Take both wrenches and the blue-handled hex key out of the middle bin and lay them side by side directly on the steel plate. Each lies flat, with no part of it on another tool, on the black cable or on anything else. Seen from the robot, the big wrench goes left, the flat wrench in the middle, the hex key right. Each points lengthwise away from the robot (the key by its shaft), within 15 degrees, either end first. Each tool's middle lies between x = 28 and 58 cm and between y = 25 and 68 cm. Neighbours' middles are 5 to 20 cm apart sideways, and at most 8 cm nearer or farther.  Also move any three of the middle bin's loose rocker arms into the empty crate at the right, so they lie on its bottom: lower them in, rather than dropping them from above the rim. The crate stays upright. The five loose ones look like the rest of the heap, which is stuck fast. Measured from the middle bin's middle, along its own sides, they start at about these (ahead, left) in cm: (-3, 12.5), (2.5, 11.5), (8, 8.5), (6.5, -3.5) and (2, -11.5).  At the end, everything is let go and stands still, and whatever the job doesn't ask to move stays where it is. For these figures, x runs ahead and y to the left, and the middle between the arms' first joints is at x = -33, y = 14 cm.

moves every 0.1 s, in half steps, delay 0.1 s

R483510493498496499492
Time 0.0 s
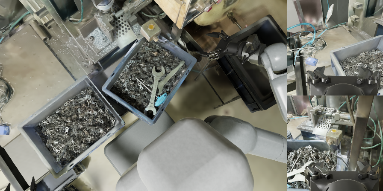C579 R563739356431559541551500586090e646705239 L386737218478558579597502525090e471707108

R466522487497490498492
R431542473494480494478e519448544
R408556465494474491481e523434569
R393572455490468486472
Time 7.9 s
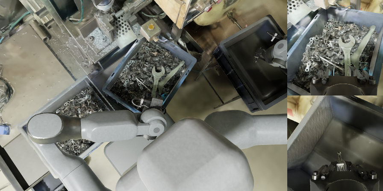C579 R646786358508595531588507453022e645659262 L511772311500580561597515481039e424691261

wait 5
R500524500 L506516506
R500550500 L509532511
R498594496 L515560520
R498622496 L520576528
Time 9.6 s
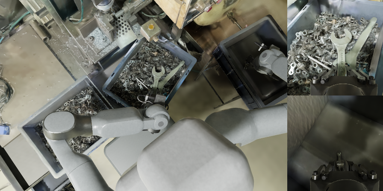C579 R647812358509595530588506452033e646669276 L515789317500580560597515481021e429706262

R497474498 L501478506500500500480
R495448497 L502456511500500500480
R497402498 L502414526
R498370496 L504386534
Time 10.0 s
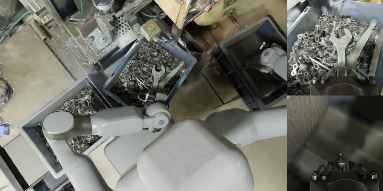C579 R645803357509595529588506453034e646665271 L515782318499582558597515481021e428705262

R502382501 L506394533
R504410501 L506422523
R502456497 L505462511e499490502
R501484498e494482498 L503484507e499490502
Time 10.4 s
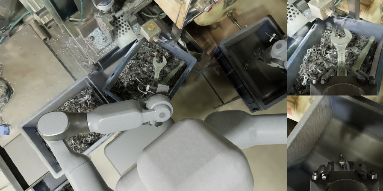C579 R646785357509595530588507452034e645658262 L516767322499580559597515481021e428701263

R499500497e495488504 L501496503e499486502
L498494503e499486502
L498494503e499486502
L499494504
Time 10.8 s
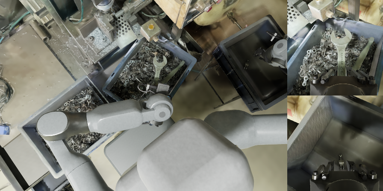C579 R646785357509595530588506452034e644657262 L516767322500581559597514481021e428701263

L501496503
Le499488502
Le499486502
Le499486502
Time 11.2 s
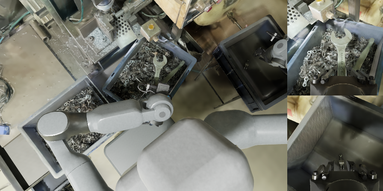C579 R646785357509595530588507452034e644657262 L516766323500580560597515481021e428702263

Le499490502
Le499490502
R487484494504498501500 L476500493498498499490
R475468488507496500500 L451498486498496499490
R446444480510490499500 L407492481498492499490e431432451
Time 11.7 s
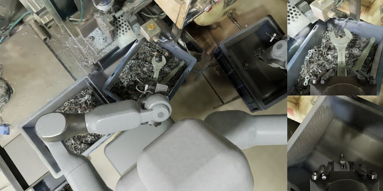C579 R643783356508595531588508454034e644656260 L513767322499581559597514482021e425700260

R420430475514486500500e477456434 L381486476497490498490e416408429
R397438474512480501500e476458446 L354484476497486501490
R388454470506476499500 L358490472496484499490
R378474478503474499500 L360492471496484499490e429444387
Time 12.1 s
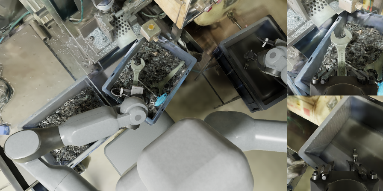C579 R623771351503592539594511467034e641649250 L485765316495583556599512491021e407687241

R374486483500472500500 L361490477497486498490e440438385
R370494485497470501500 L354488481497484498490
R365496486497470501500 L351492481497482498490
R363498485496468502500 L355492486497482498490
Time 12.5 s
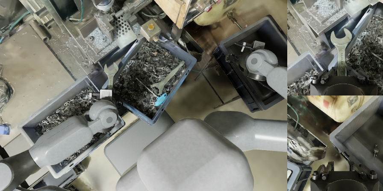C579 R598769348496592538598511486034e641649254 L457763311492585553600510501021e396679218

R361500484496468502500e506510569 L353492490497480498490e484458405
R364502480497466501500e504516580 L349492495497478498490e495450422
R363502475498464499500 L344492499497478498490
R362502472498462499500 L344496503497476498490
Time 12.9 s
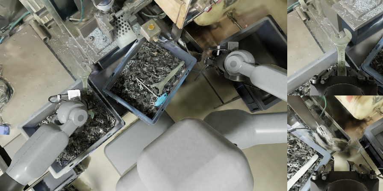C579 R572769344488593535599510508034e642654269 L428762309488587549599507513021e393673202

R360504468498458499500 L345496504497476498490e504472466
R354504469500454500500 L347496513498474496490e506462487
R348506472500454500500 L341496518498472499490
R350506469503450499500 L343500525498472499490
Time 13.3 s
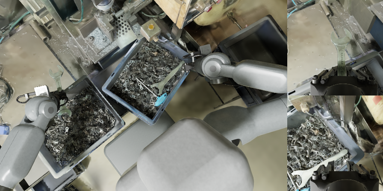C579 R546770340481593530593507536034e640666291 L399763310482588544596505529021e394669198

R350506457502446501500 L349502531498472496490e506478541
R362506448504446501500 L347506534498470496490e515466561
R367508444504446501500 L341500535499470497490
R376508433503446502500 L338500536501470498490
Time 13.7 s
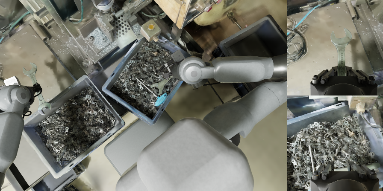C579 R521771331473593525573503568034e630688313 L372765317479590538589501546021e396666208

R384506432505448503500 L341504532498468499490e538468612
R399506432507450504500 L366544523498474499490e533506609
R407508427507450504500 L382574517499480504490
R434506444505462503500 L431586502499486502490
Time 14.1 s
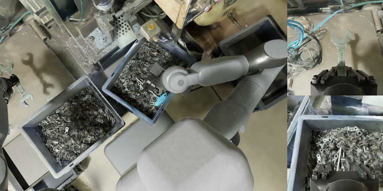C579 R501774317464592517546501589034e616702326 L347773323474590534580500560021e401666225

R455498467506472502500e452462540 L477574499
R477494487504486501500 L494528506
R492494502 L495504504e507498512
R498498506 L492492504e506490509
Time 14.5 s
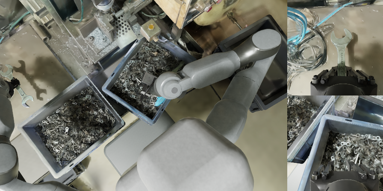C579 R495773312461591514534500594034e609699332 L345783322474591533578500562021e401674230

R499500504 L492492504
R499500504 L492490504
R499500504 L494492506
L495492504
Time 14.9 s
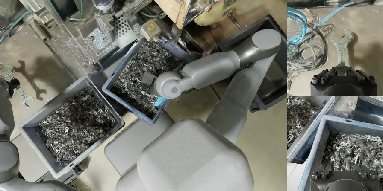C579 R495773312461591514534500594034e609698332 L344783322474591533578501562021e402674231

L498496503
hold
hold
hold
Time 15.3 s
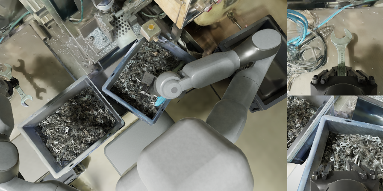C579 R495773313461591514534499594034e608699333 L344782323473591533578500562021e402675232

hold
R496522499 L498524499
R488544499 L500550500
R485584490 L502596494
R477610487498498496500e447528525 L503626495
R487598484496498495500e448518523 L501608491
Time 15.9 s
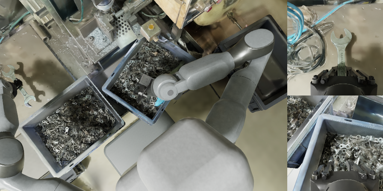C579 R491784314460590516535498594034e605702334 L344794324473590534578500562021e402680234

R492564487 L500574493
R493534496 L491534499e511524519
R496524492 L496522499e510512517
R499514494498500499466e483488510 L496514495499502502518
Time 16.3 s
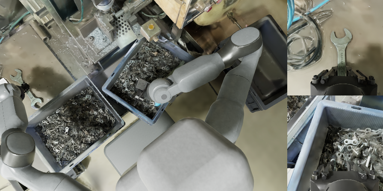C579 R489796313462591515534498594034e598704337 L344807324473590534578500562021e404690238

R501508496498500499466e486480510 L500510493498500499518
R500500500498498499476 L503508492498500499515
R499500497498498499481 L504510493498500499505
R502476497500500500482 L509486487
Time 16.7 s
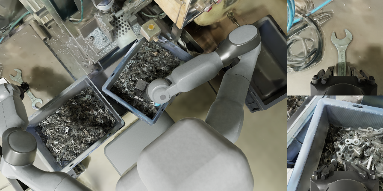C579 R489796313462591515534499594019e597701338 L343807324473590534578500562037e405688238

R502452497500500500482 L512460482e492444487
R496404499e507444504 L515410478e488402468
R495374504e508428503 L519382472
R491384510 L521400476
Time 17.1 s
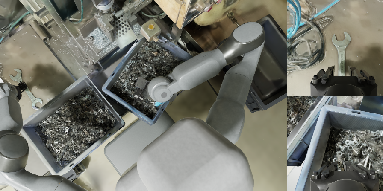C579 R491782311464592513534500594018e598696338 L345791320473590534578500562038e403677234

R489412509 L522430481
R494454506 L517476485
R495480504e500484500 L507496490
R500496500e499490502 L504510491
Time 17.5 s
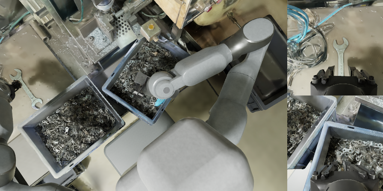C579 R489771313462591515534499594018e599689338 L347781319473590534579500562038e402666229

L503508492
R501498496 L500508493
R499498497 L500508493
L502506494
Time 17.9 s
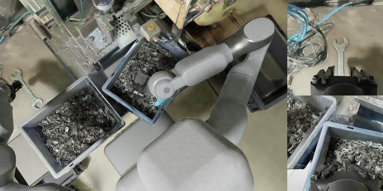C579 R489771312462591515534499594018e599689338 L347781318473590534579500562038e402666229

L501504496
hold
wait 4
R519500511498510499490 L519486493
R537498520497518498490 L537472489
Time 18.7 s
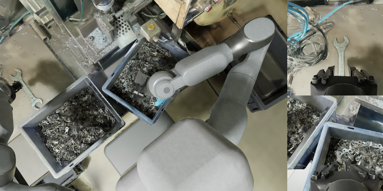C579 R490771313463592515536499593018e603688336 L348782317473591533578500562038e403664227

R570494543496532499490 L576450488502508501500
R595492559493544500490 L607438485501514503500
R611492572493552500490 L634446487502526504500
R612490578494554501490 L645458492504534505500
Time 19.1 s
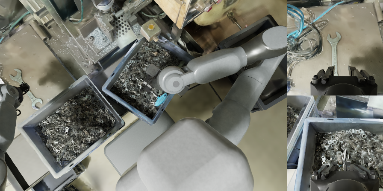C579 R507770322468593520559503581018e618689325 L366771315474589537584502555038e404653220

R618490572493552503490 L649480494503542507500
R623490568495552504490 L649488501503548507500
R630490561496552502490 L652496504506550506500
R633492556496550502490 L651494508508550506500
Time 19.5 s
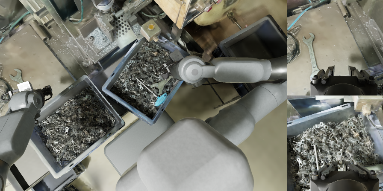C579 R530769335475593525582507556018e637692303 L394768314482587546596506526038e406645215

R633492556498550503490 L653498506507548504500
R632492558499550504490 L650498507507544504500
R632494555499546504490 L650500507507542504500
R633496553499546504490 L648502506505538503500
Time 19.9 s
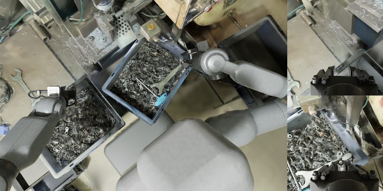C579 R555767345481593531595510528018e647693279 L423768316495584554599509495038e408643217

R636496548501544503490e516468405 L648502506505536503500e506510533
R634496545502540501490e511452416 L649504504505536503500e505518539
R647500539502538497490 L650506502506534502500
R644500537502538497490 L650506502506532502500
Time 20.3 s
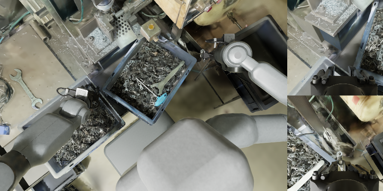C579 R580767354488593536599512502018e650689262 L451769317506581558595513472038e411644226

R643500534503536499490e499452441 L649506501504532501500
R639498533504534498490e495438453 L648504503504530501500e516534562
R652502528502536494490 L645504504506528502500e512548564
R642502528502534497490 L651506501506530499500
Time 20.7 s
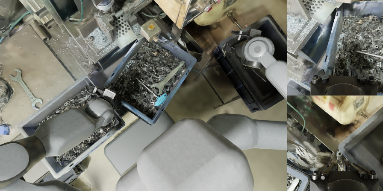C579 R606766360497592539597512478018e650681253 L480771318516580558588516454038e416649239

R637518532501534498490e494452501 L650506500504530501500
R630536532497532498490e497444527 L645506504506526502500e527568571
R617570523487524494490 L642504504507524500500e519586566
R590590524483520496490 L645506504505524496500
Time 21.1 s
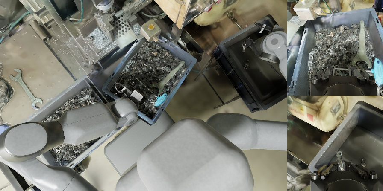C579 R631773367506593537590511458018e649675255 L508773318526578557577519439038e422659252

R553582519487512498490e498484578 L610502504504520498500
R526562515490506501490e493478568 L575500507503512499500e513564531
R513536502491500499490 L534498506e491556510
R507514500 L519496501
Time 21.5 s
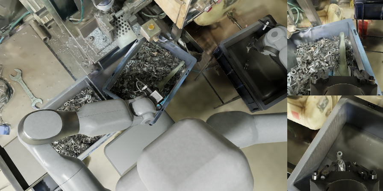C579 R638785370508595530588508452018e649674266 L525774318532577555571519432038e427669260

L501494506
L502496504
L502496504
L502496501
L502498501
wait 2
R500526500 L508516513
R500550500 L515534524
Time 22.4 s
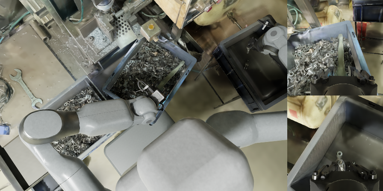C579 R638787370508595530588507453018e648674269 L526773320532576556571520432038e426676261

R499592497 L525564541e502626516
R498618499e492516565 L534582554498496499500e503682507
R497604493e490514561 L527566545498494496500
R500574493 L520544531498496496500
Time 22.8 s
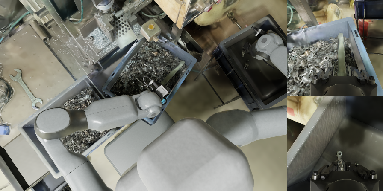C579 R638806370508595530588508452018e648676276 L531787328532577556571520433038e428696263

R501542498 L514522519
R500526500 L510518509
R499510502 L507508504
L504504501
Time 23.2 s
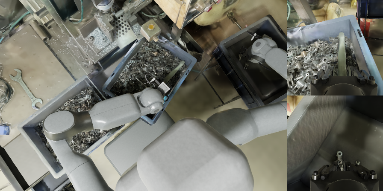C579 R638812369508595529588507453018e647678281 L532790331532576556572520433038e429707262

R501500503501500498518 L503500499500500500462
R501500503501500498518 L501500498500500500462
R499500502500500500516 L501502498500500500474
R497502501500500500506 L501502498500500500476
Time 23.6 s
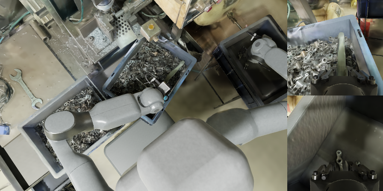C579 R639812370509595530588507452033e647678281 L532790331532577556572519433025e429708262

R497474501 L501480498500500500476
R498448499 L501458498500500500476
R497400501 L502414504
R498368496 L498386506e492406512
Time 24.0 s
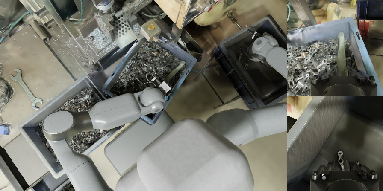C579 R638803369509596528588506453034e647676276 L532783330531578555572519433025e428704262

R501380503 L502396508e495404511
R502410504 L500424507
R503456499e497474483 L503466499
R502484501e498480496 L502484501
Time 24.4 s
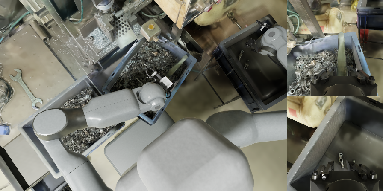C579 R637784370509595530588507453034e648672268 L533768331532577556572519433025e427693263

R502498497 L499496502
L499496502
L498496503
L498496503
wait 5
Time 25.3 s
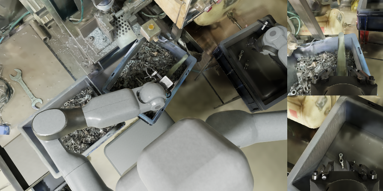C579 R637784369509595530588507453034e648670266 L532768331532577556572520433025e425691262

R491488496503498499500 L480498491498498499490
R482476490507498500500 L457498481498494499490
R457456481510492499500 L419496467497488498490e446446454
R437442475513488499500e494466448 L396494454495484497490e433428435
R414444471512484501500e491464453 L371492452498482499490
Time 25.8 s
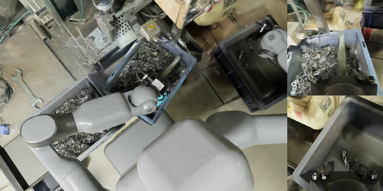C579 R629777366507593536590510457034e648667261 L517766326528577557578516439025e417686253

R408454462506480502500 L374496447497482498490
R399470463503478502500 L374498447495482497490e436442399
R397480467502476501500 L375496452496480495490e448430395
R389490468499474502500e495484514 L367496458497478498490
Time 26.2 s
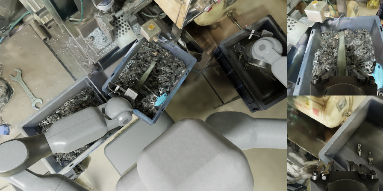C579 R612770360501592539594512469034e646663255 L495765318524577559585513449025e404677235

R388496470496474502500e495484528 L368498459497478498490
R384502468493472503500 L368498467498476496490
R386502469494472501500 L368498471498474496490e481466393
R384500465496472502500 L363500478498472496490e491462402
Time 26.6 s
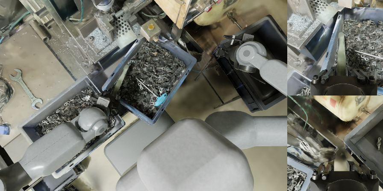C579 R588769353493593536598513488034e646662261 L464764310515578561594509466025e395671209

R382500464496472502500 L363498482498472496490
R385502459494470501500 L359500491498470496490
R385504456493468503500e492512572 L359500499498468496490
R385504452493468503500e490516575 L358502510499466497490e504488462
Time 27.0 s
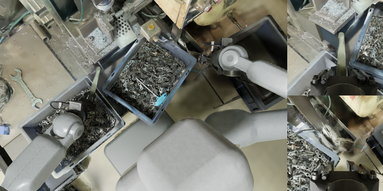C579 R566769346485594531599514506034e646666273 L437763308504579562599506486025e394668194

R389506447494468501500 L356504516499464497490e505484482
R387506446494466501500 L357504529499462497490
R387506443494466501500 L359504538501462498490
R384506443494464501500 L363508550500460500490
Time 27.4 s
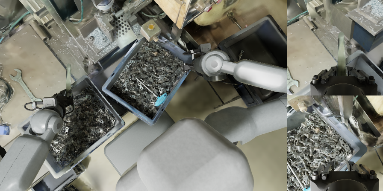C579 R546770336480595524596514526034e642673290 L409764313490579561599503512025e394667192

R379506443494462501500 L370508557500460500490
R382506439494462501500 L371506563501460498490e505498571
R384508432494462501500 L368508560501458498490e507500575
R394508421494460501500 L364512558499458502490
